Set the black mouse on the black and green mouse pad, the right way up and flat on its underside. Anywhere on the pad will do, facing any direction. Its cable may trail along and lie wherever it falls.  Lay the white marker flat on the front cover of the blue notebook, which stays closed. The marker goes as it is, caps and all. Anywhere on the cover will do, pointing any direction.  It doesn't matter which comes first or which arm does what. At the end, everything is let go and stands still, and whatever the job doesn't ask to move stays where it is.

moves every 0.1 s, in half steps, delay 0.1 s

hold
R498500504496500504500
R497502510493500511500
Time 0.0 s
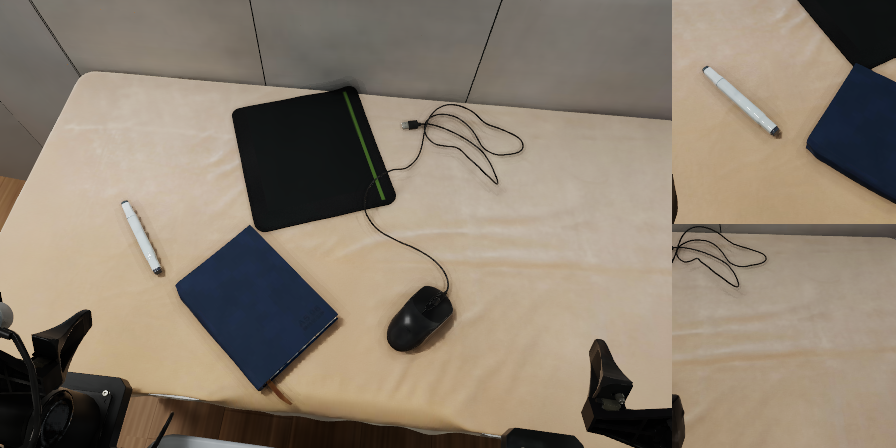C562 R577613272512543590599494490099 L424618284518561577598494482099

R496502517490502519500
R492502523486502524500
R491500529483504528500
R490502537481506528500
R487504544477508531500
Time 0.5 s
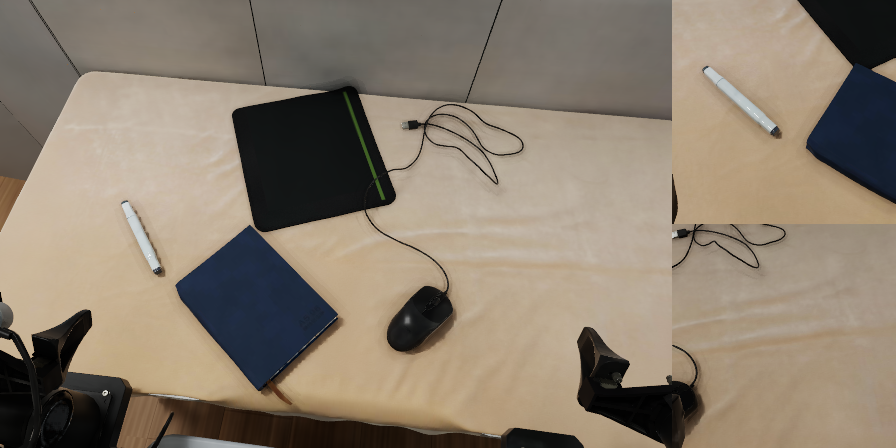C562 R575616276505553585599508489099 L424618284518561577598494482099

R481506548475510531500
R475508553473512529500
R468514556471514527500
R458520559469516527500
R448528558467520526500
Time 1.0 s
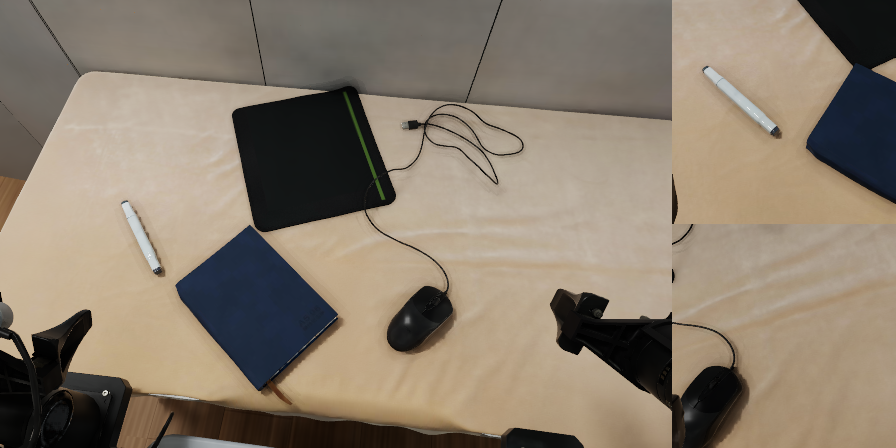C562 R569620284497570571594526478099 L424618284518561577598494482099

R446534558466522518500
R439540555467522514500
R433548549469522507500
R428554544470524503500
R427558536472524499500
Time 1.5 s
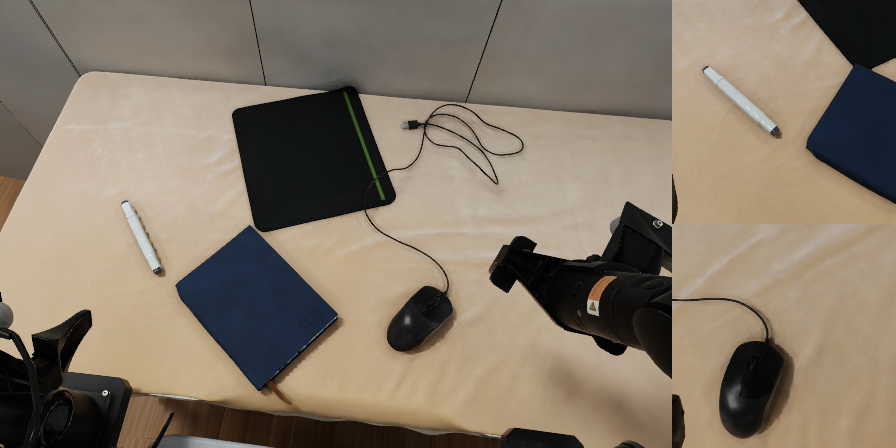C562 R555629292496587550586529457099 L424618284518561577598494482099

R427562528475524497500
R428564522479522492500
R431566513481522490500
R437564509485520490500
R442562502489518489500
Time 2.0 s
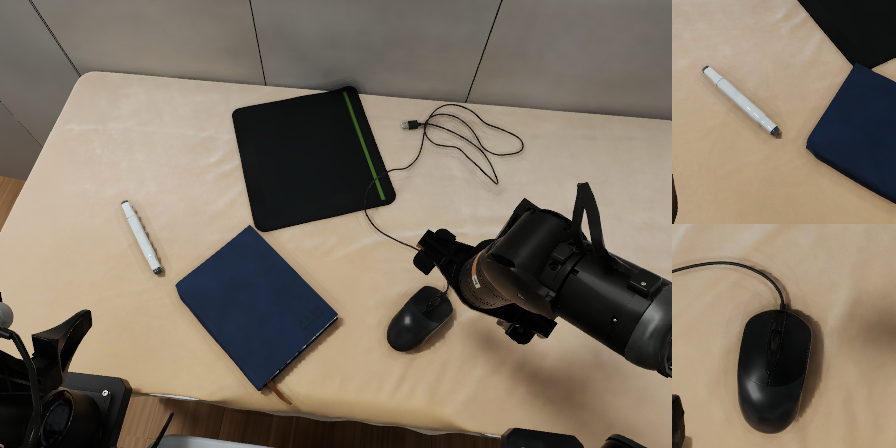C562 R540643294507595531578514439099 L424618284518561577598494482099

R450558499493516487500
R457552496495512487500
R468542497497510488500
R476532499499506492500
R486522501499504494500
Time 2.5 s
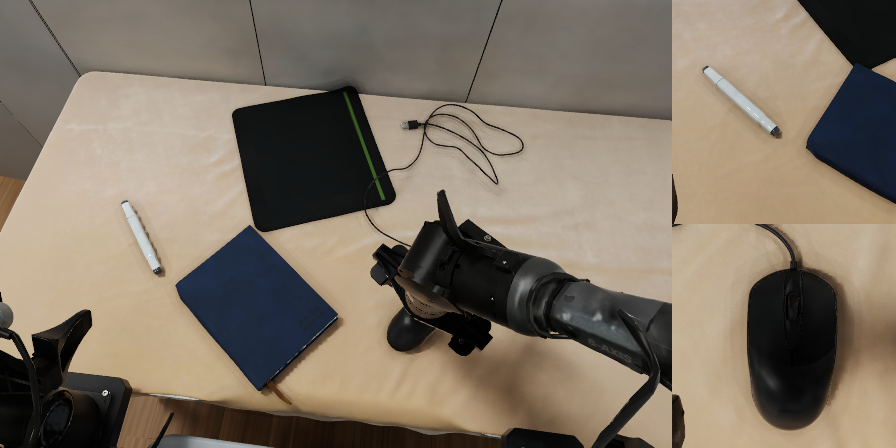C562 R530654293516596524572505431099 L424618284518561577598494482099

R492512505
R499504506
R501502506
R500500504
R500500504
R501502506
R501502506
R501500506
R501500506
R501502506
R500502504
R502502504
R500502504
R500502504
R501502506
R503502506
R503502506
R503502506
R503502506
R503502506
R500500504
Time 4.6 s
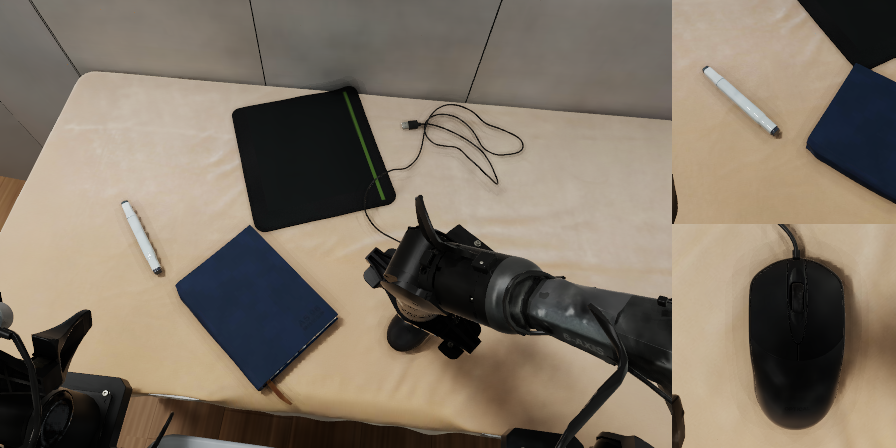C562 R529656292518596524571504430099 L424618284518561577598494482099

hold
hold
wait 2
R506520499
R510542499
R512562501500502500495
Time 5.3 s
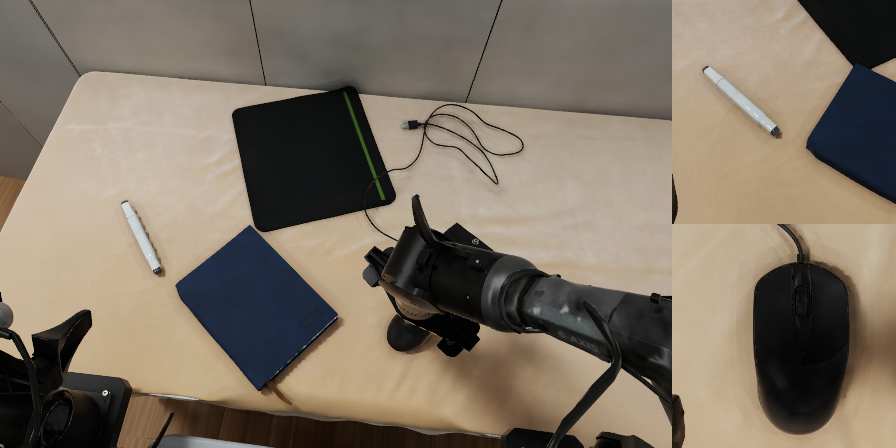C562 R529657293518595524572504431099 L424618284518561577598494482099

R514572502500504500495
R513566505500504500494
R511560505
R508546501
R508538499
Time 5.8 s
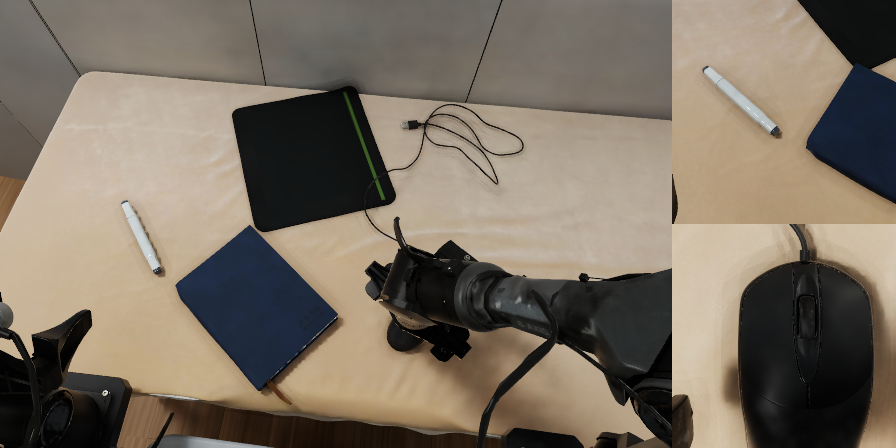C562 R530669294519595525572504430092 L424618284518561577598494482099

R510526499500502500494
R510518499500502500494
R510510497498502500460
R510506497498502498460
R510506495498502498473
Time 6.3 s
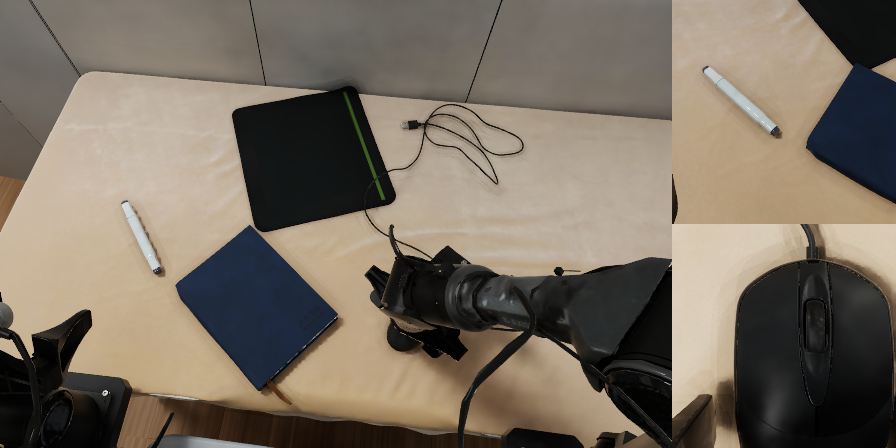C562 R530673294518595525572505431064 L424618284518561577598494482099

R510506495498502498489
R510504495498502498489
R510504495498502498489
R508492495
R508478497
R503454510
R496430523
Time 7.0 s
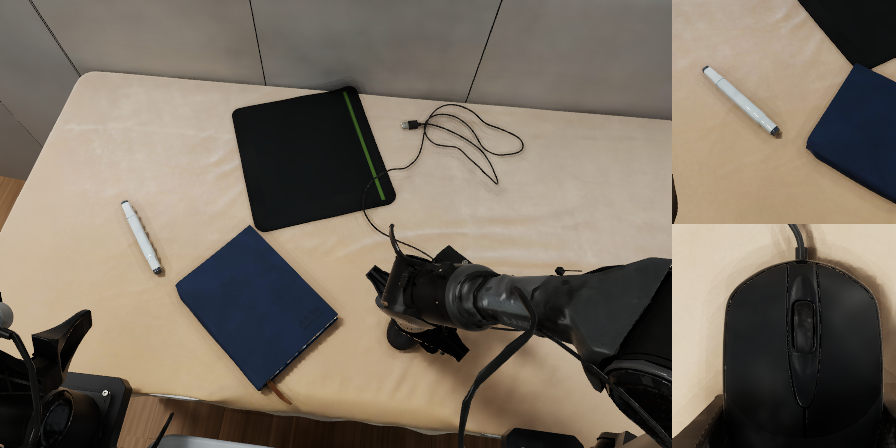C562 R531672294520595525572503430056 L424618284518561577598494482099

R493436531
R495450529
R500472516
R503484506
R504492500
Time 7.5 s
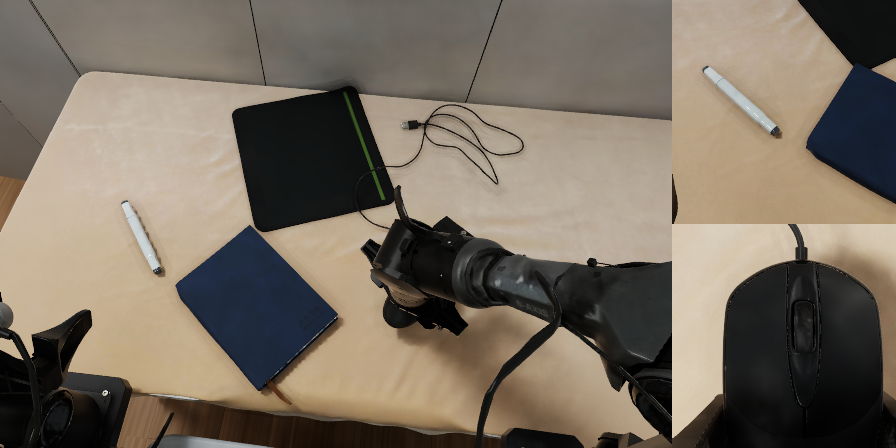C562 R528663300520595525572503430056 L424618284518561577598494482099

R504494500
R502494500
R502494500
R502492500
R502492500
R502494500
R500494500
R500494502
R500494502
R502494500
R502494500
R502494500
R502494500
R502494500
R502494500
R502496500
hold
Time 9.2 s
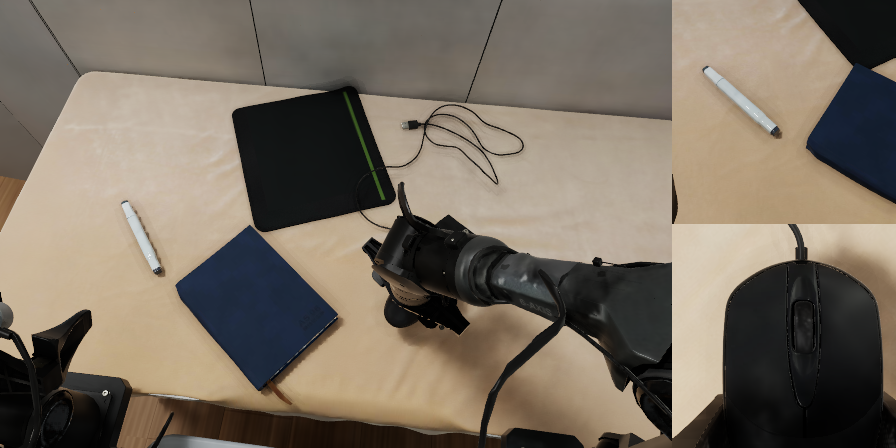C562 R529662299520595524571503430056 L424618284518561577598494482099

hold
hold
R492496521500490500490
R484492542502482500490
R477490567502472500490
R474496577500466498490
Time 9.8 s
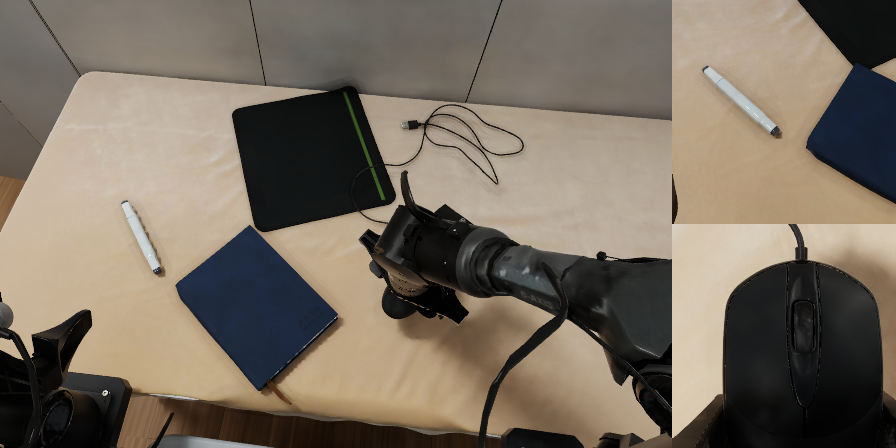C562 R527661304517595526575505434056 L424618284518561577598494482099

R479500563500470498490
R478504561500468498490
R475504567500468498490
R477504563500470498490
R475504567500468498490
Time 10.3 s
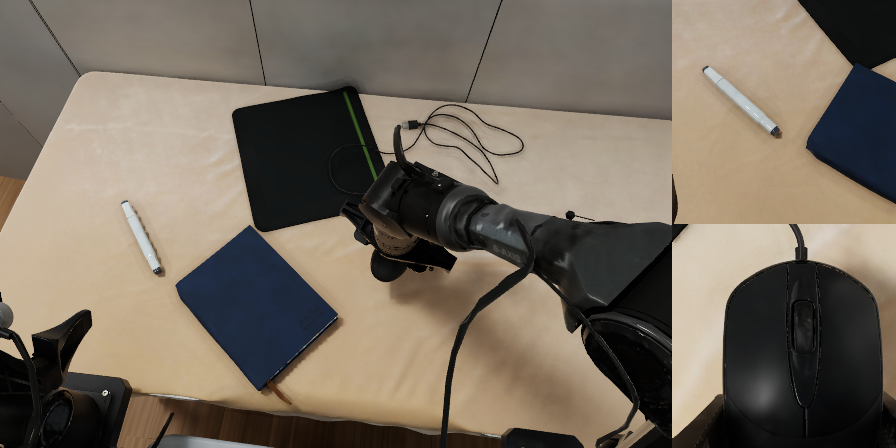C562 R523660319511595530587505452056 L424618284518561577598494482099

R473506571500466498490
R475506565500470498490
R473506567502468498490
R471508571502466498490
R475508563500470498490
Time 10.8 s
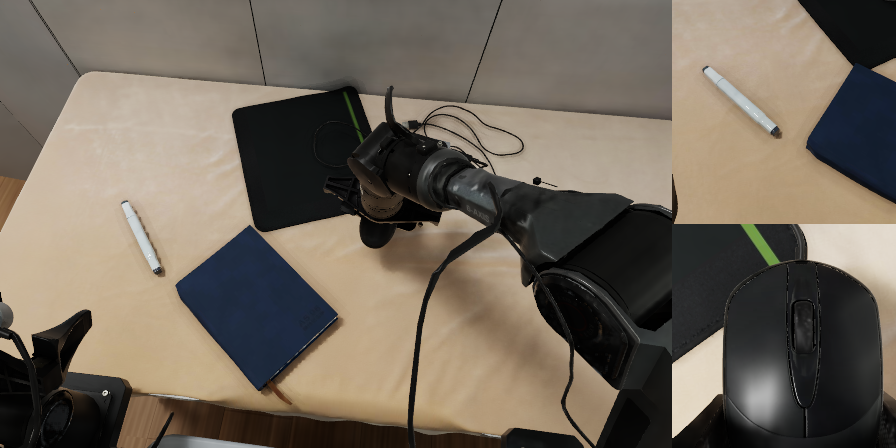C562 R518660333505595532596505472056 L424618284518561577598494482099

R475508567500468498490
R473510571500466498490
R475510565502470498490
R473512567502468500490
R470514574502466500490
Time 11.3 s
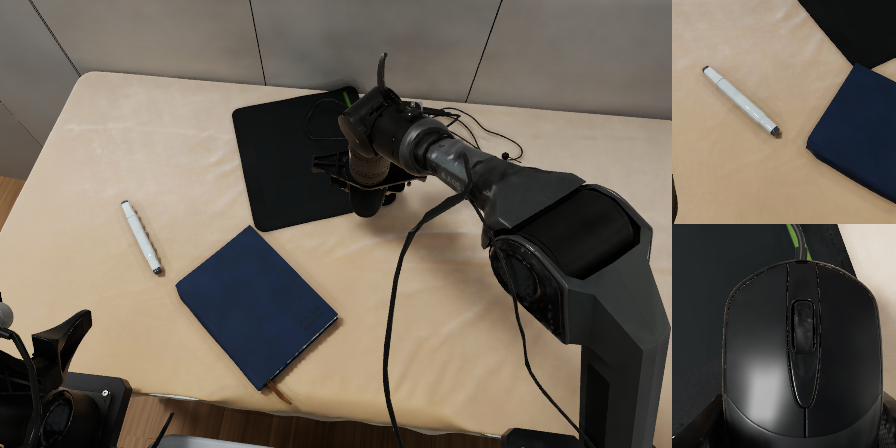C562 R513661348499595532600504493056 L424618284518561577598494482099

R473514565502470500490
R475520563502472500490
R476524559500476500490
R478526555500478500490
R486520536500486500490
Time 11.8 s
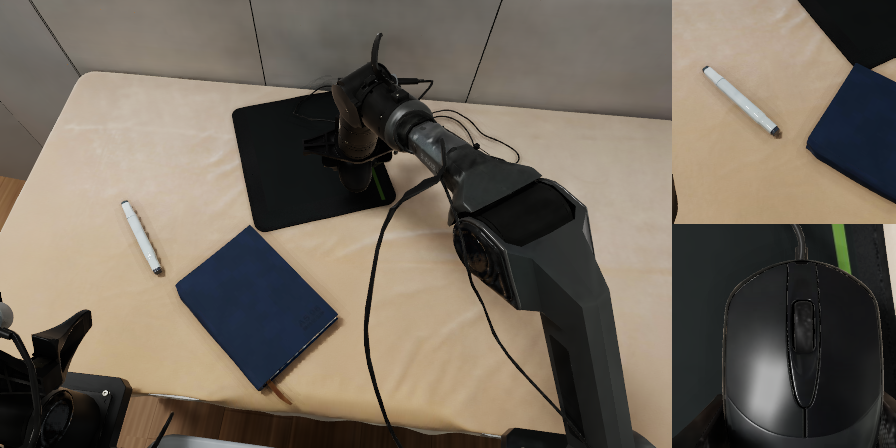C562 R508664362492594532599504513056 L424618284518561577598494482099

R488524521500492500490
R490526517
R490528517
R492528515
R493524511
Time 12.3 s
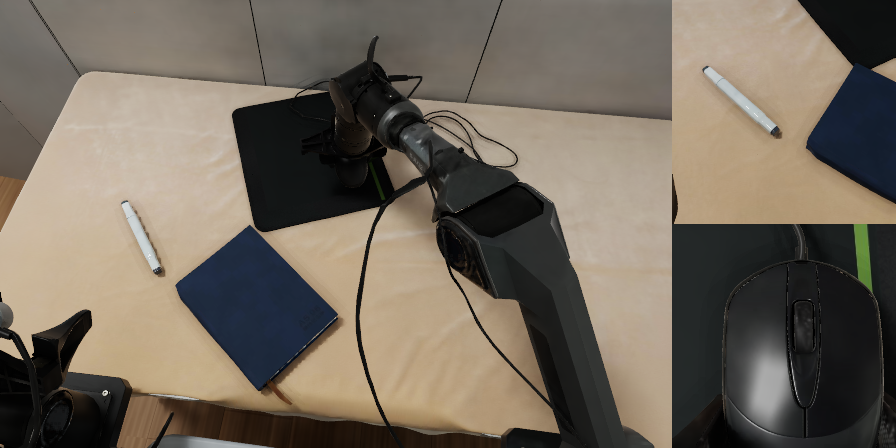C562 R507669366491595530598504517056 L424618284518561577598494482099

R493516511
R493514509
R493516509
R495520507
R495518507
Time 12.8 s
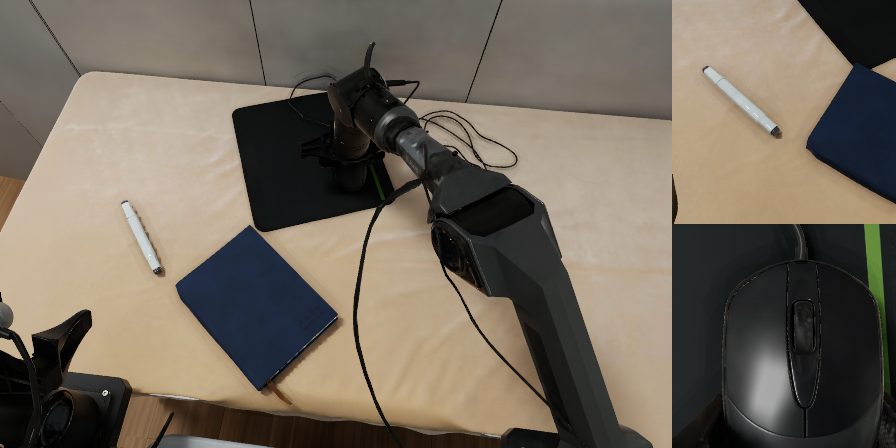C562 R507672367491595530598504517056 L424618284518561577598494482099

R495514507
R495514507
R495514507
R495514507
R495512507
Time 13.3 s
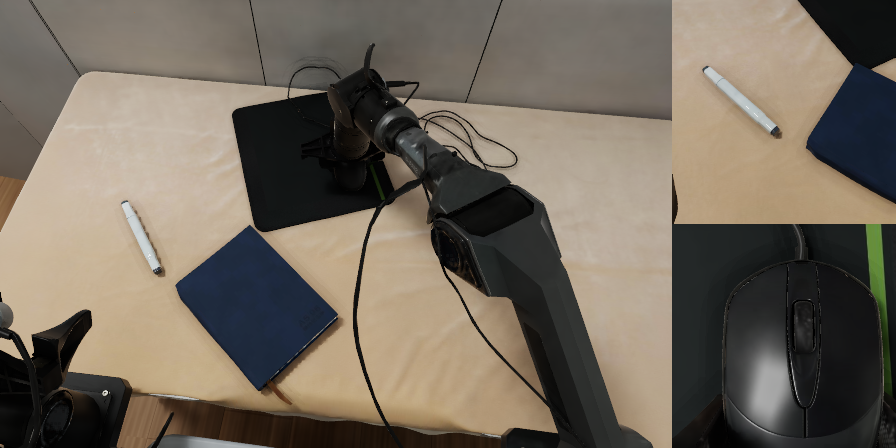C562 R507672367491595530598504517056 L424618284518561577598494482099

R495512507
R495512507
R495512507
R495512507
R496504502 L499498510494496499493
R500498500 L498494520487490495493
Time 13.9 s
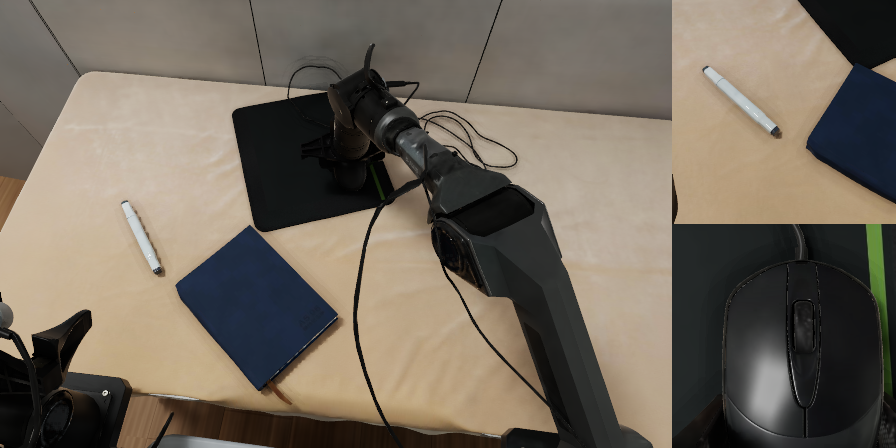C562 R507672367491595530598504518056 L424618284518562577598494482097

R500498500502500502532 L496492539479484494490
R500498500502500500532 L494486553475476491493
R502486498502500500521 L493488565473472491490
R502476498 L492492573471470491493
R505450491 L492502579471470493491
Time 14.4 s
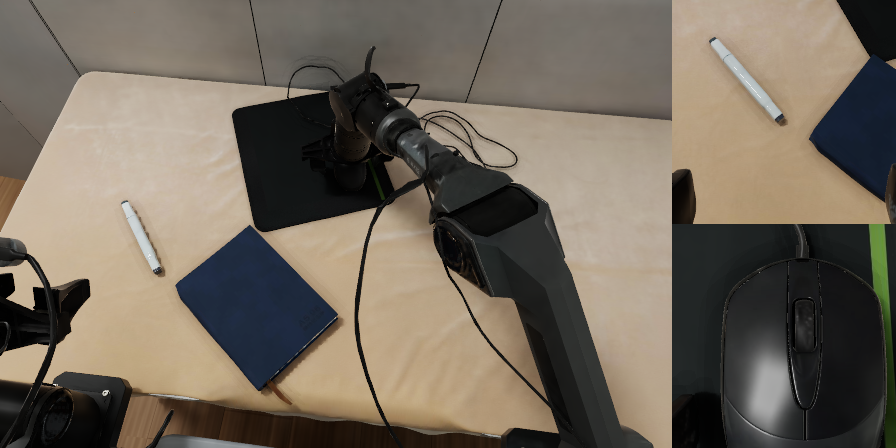C562 R507673367490595531598504518087 L423619292511575566599489496081

R508426485 L497508581471470491493
R515412472 L496512575477470494490
R518410464 L493516569479474496493
R522412459 L495518563481478496500
R517440468 L495510545490486499500
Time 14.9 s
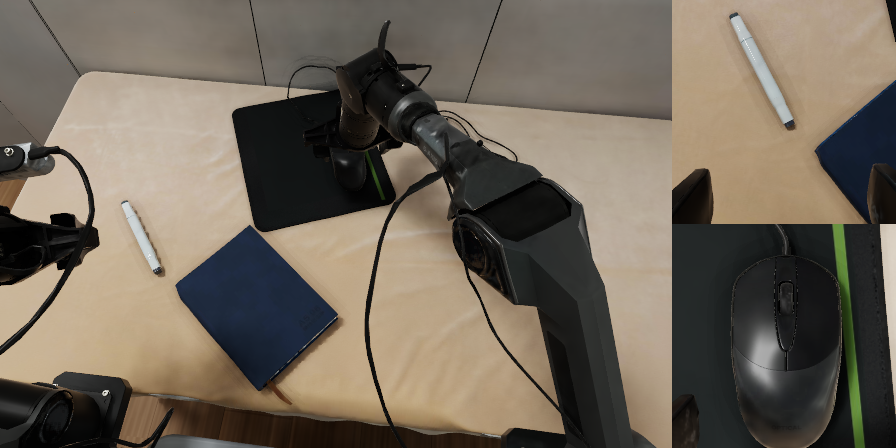C562 R509659364490594533598505517087 L422622305504587550597486517067

R516442464 L495518549488484499493
R519438456 L494528557484480498493
R519440454 L494532557484478500500
R516444460 L492540559482478500493
R510452465 L490550561482476500493
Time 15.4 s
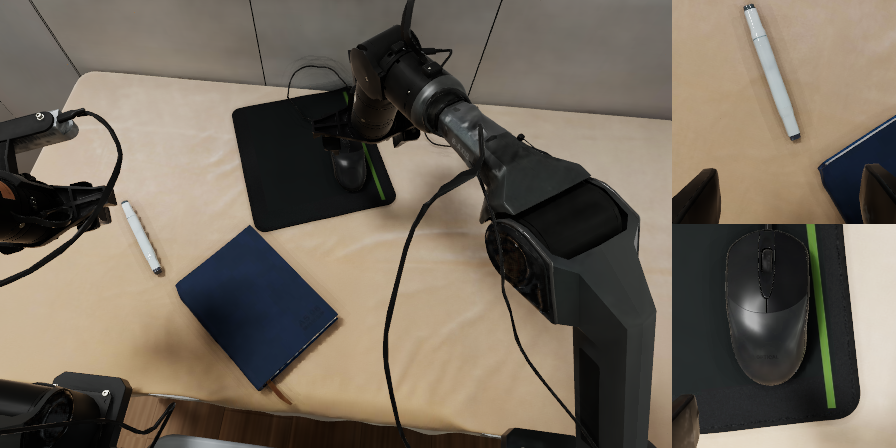C562 R513647358490594533598505517087 L422628314500593538595488530059

R509464467 L492548557484478500500
R503478475 L492554555484478502493
R500488482 L492558553484478502494
R497494486 L491560549484480504500
R497494486 L492540537490486503500
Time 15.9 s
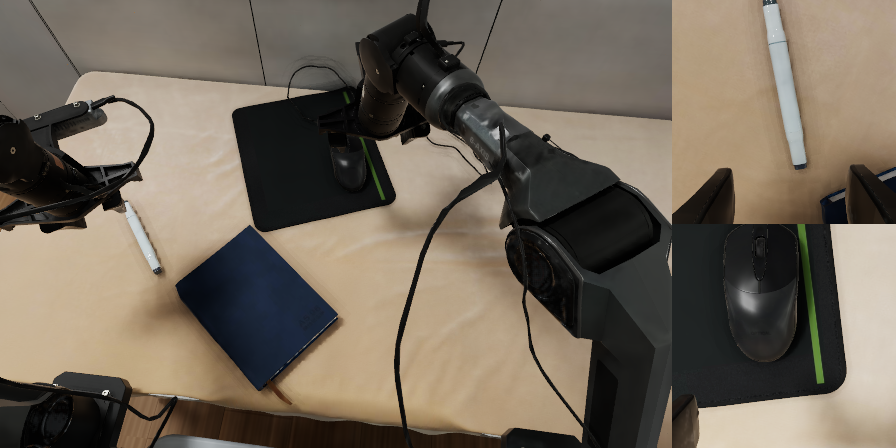C562 R515642355490594533598505517087 L421640324494597522589495545048

R497492488 L493534529492488503500
R497492488 L493532525492490501500
R495492488 L492534523492490501500
R497494488 L494530521494490501500
R497492488 L496524519496492502500
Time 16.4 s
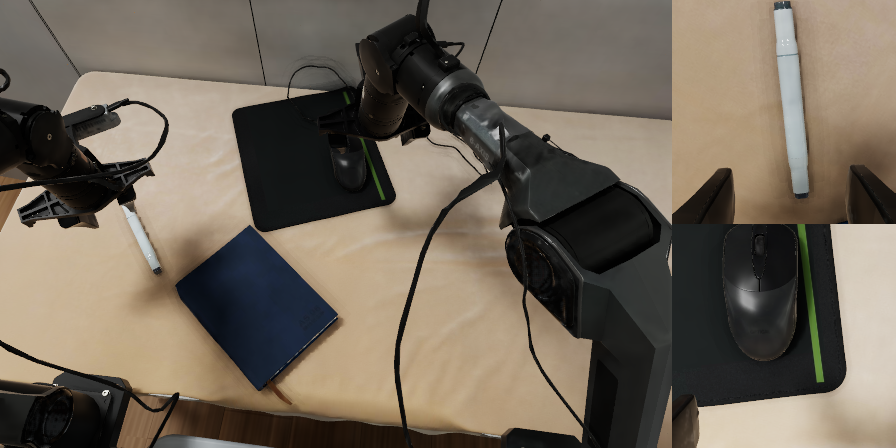C562 R515642355490594533598505517087 L420648328492599513586500551048

R495492488 L496516517498494502500
R495492488 L496514515498494502500
R497492488 L496514515
R497492488 L498516514498494500500
R497492488 L496518515498494500500
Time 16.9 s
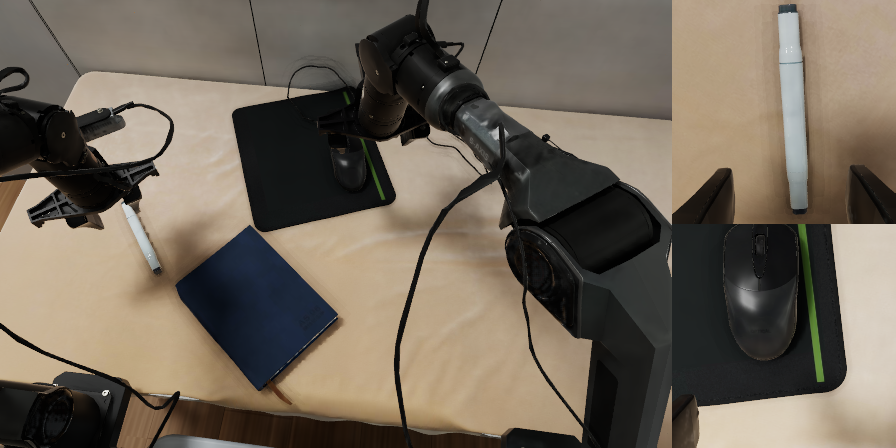C562 R515642355490594533598505517087 L419652329491599510584502554048

R497492488 L495512513
R497492488 L497506510
R497494490 L499502508
R497496494 L499502508
L499502508
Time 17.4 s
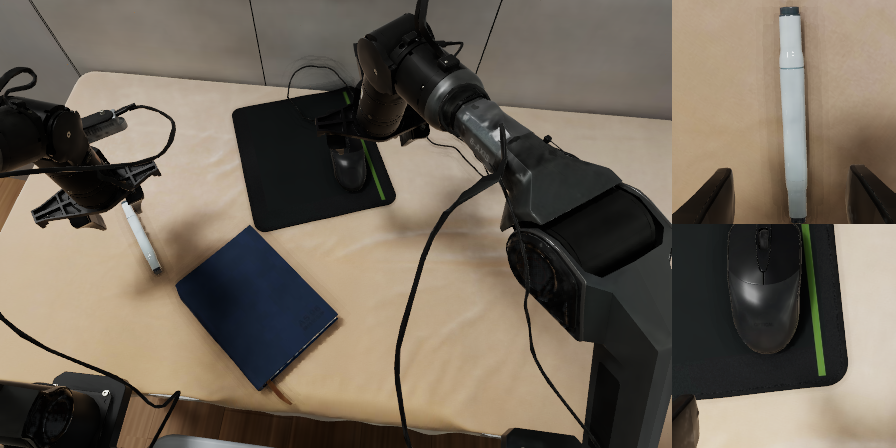C562 R514641354490594532598504517087 L419654330490599509583503556048

L499502508
L497502506
L497500506
L499500506
L499500506
L498500504
L498500504
L498500504
L498500504
L498500504
L498500504
hold
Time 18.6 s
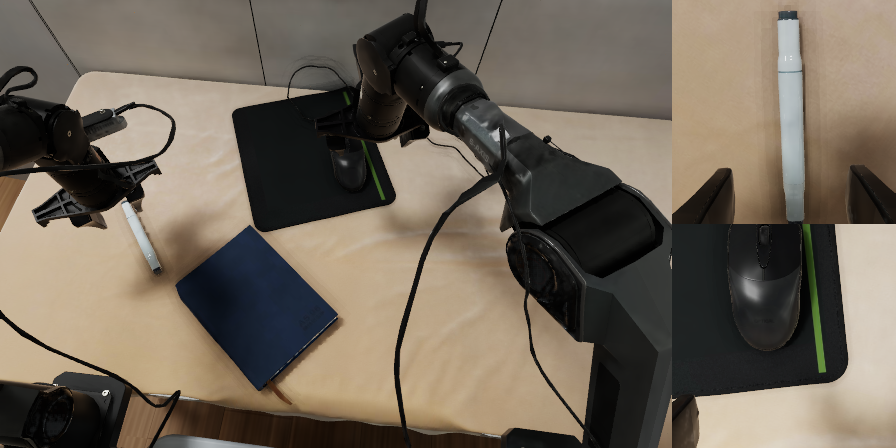C562 R514641353490594532598504518087 L419654330490599509583503556048

hold
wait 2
L504524496
L505546493
L505568491
L505580489
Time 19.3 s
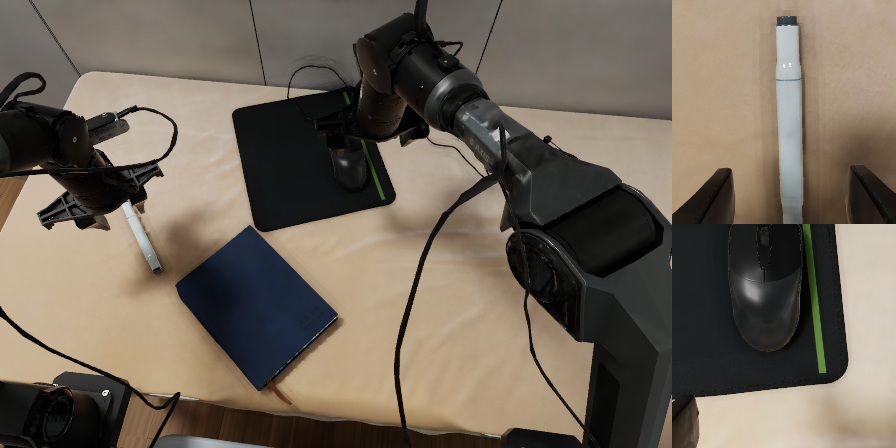C562 R514641353490594532598504518087 L419658331490599510582503557048

L505576493
L506568495
L504552498
L504542496
L503528494498500500495
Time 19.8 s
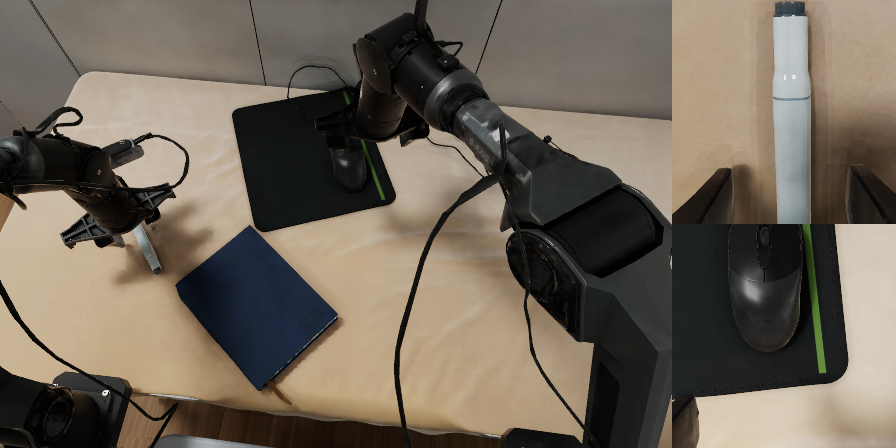C562 R514641353490594532598504518087 L419672331490599510582503557048

L503518492498500500495
L503510490498500500460
L503506490498502500462
L503504490498502500478
L503504490498502500492
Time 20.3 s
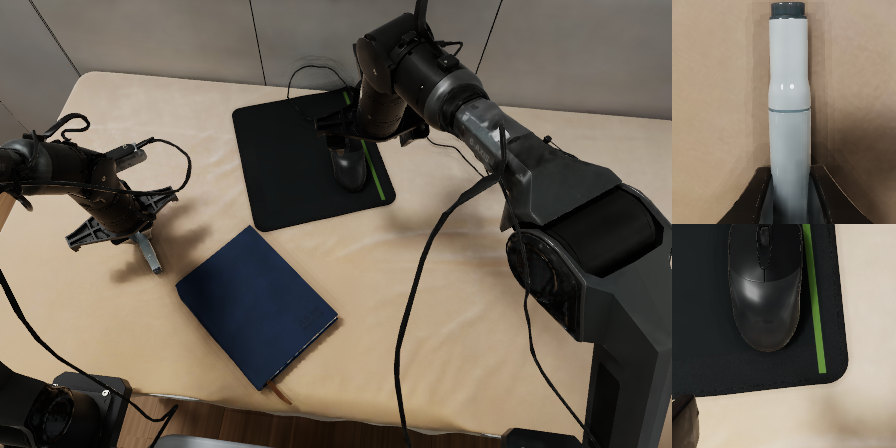C562 R514641353490594532598504518087 L419674331490599510581502558015

L503504490498502500492
L503504490498502500492
L505490489
L505476489
L512448485
L518422482
L524426481
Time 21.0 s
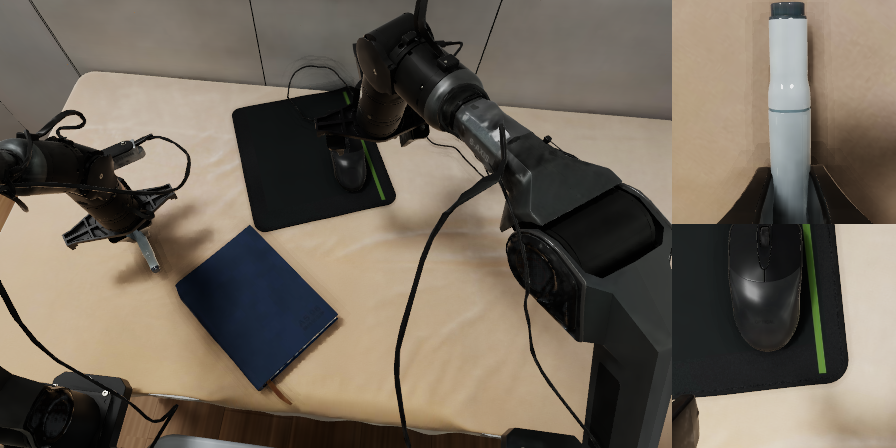C562 R514641353490594532598504518087 L419670331489599511582503557015

L526442483
L521466486
L513482491
L509488493
L508490495
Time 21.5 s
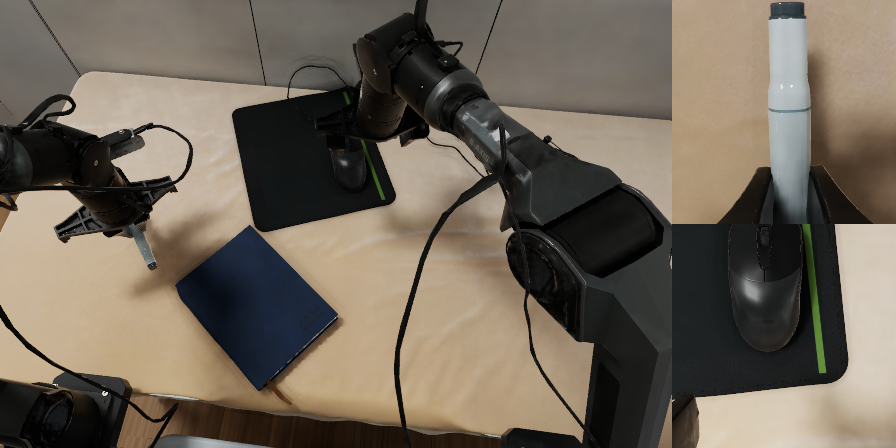C562 R514641353490594532598504518087 L422662328488599510583504556015

L508490497
L508492497
L508492497
L508492497
L508492497
L508492497
L506492497
L502494498
L500496500
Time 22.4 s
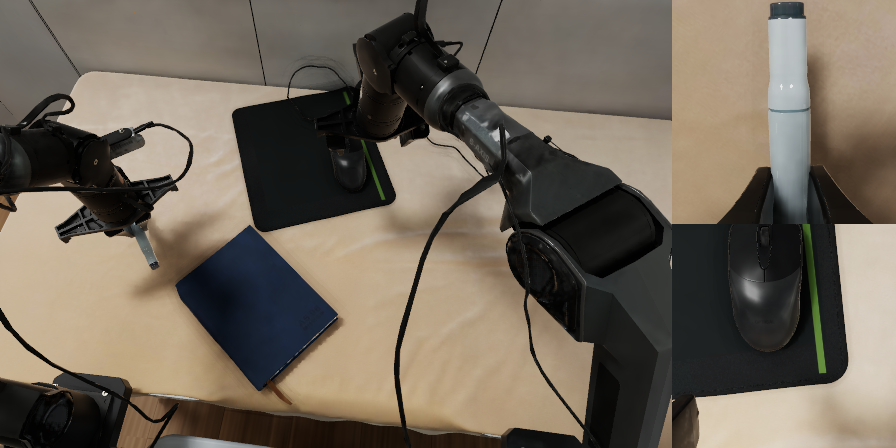C562 R514641353490594532598504518087 L423661328489599510582503557015

hold
hold
L525494487
L548488475
L566488463
L570492454
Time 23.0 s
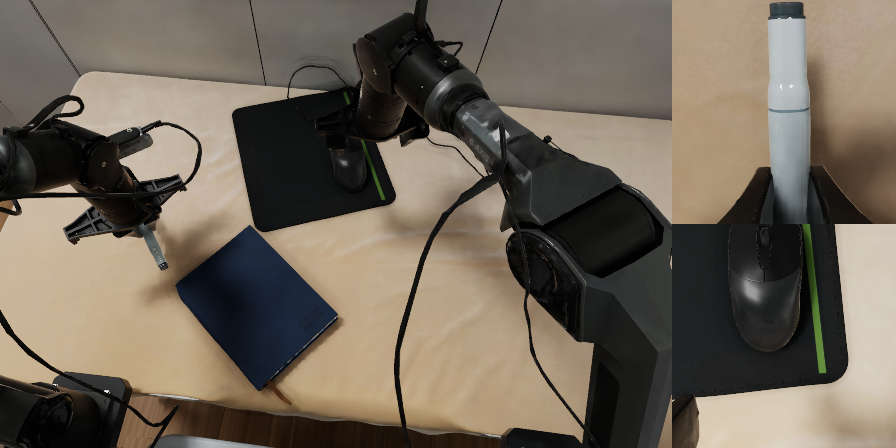C562 R514641353490594532598504518087 L428659327490599511582502557015

L563496453
L563498453
L563500453
L564500455
L564502455
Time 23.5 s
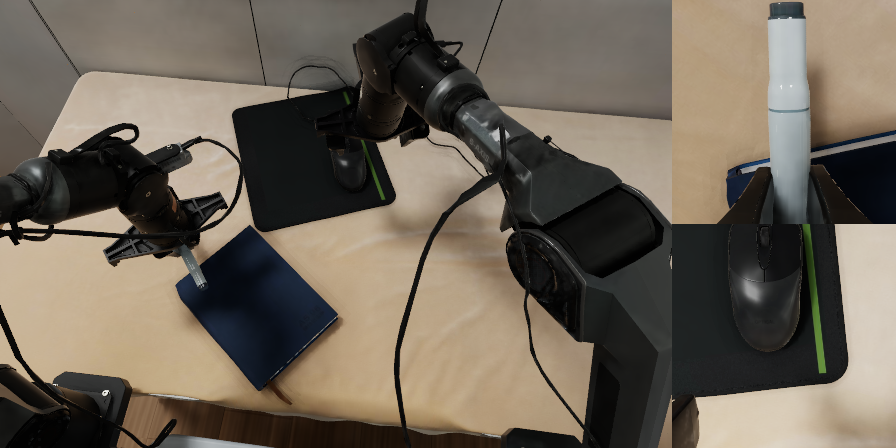C562 R514641353490594532598504518087 L444658318491599510582501557015

L566504457
L566506461
L564518463
L559526466
L549528471
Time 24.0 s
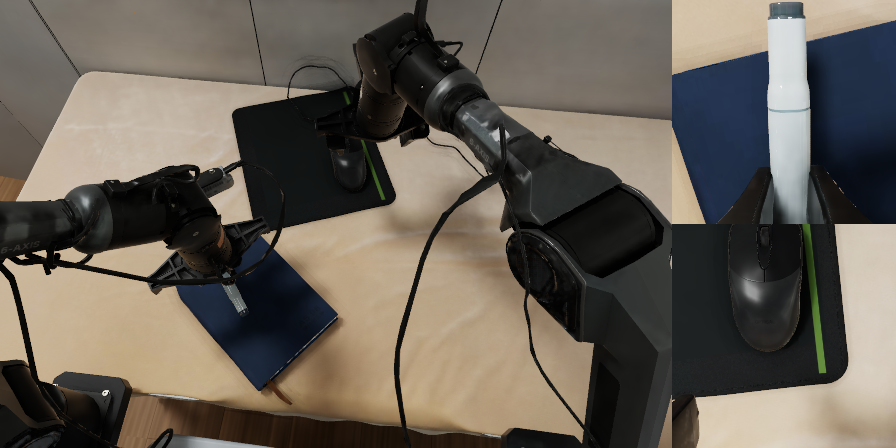C562 R514641353490594532598504518087 L459658309491599510582502557015

L534522482
L521526494
L514532499
L510534501
L508532501
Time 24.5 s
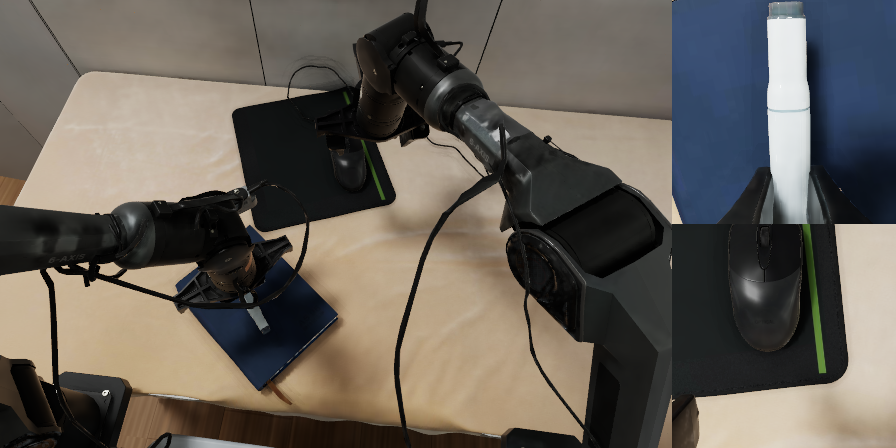C562 R514641353490594532598504518087 L465663305489599509581504558015

L504528500
L500524498
L496524498500504504490
L494526499500504504490
L494528499500504504490
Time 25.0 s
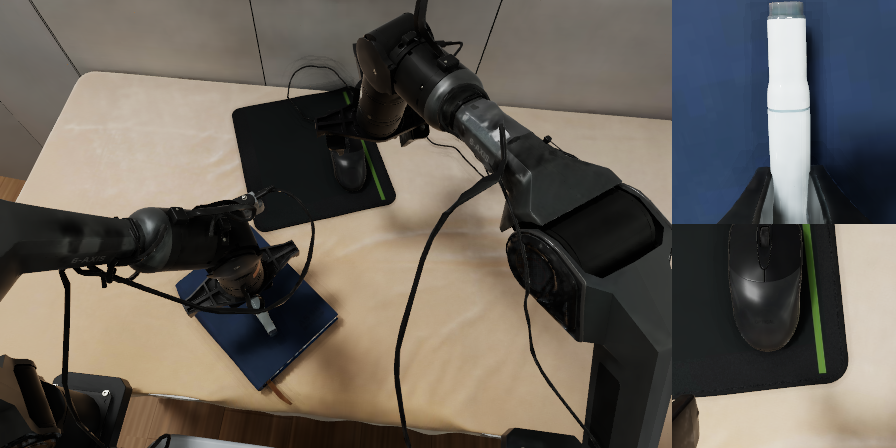C562 R514641353490594532598504518087 L467666305490599510581503558015

L494524499
L494518499
L494514499
L494512499
L492512499
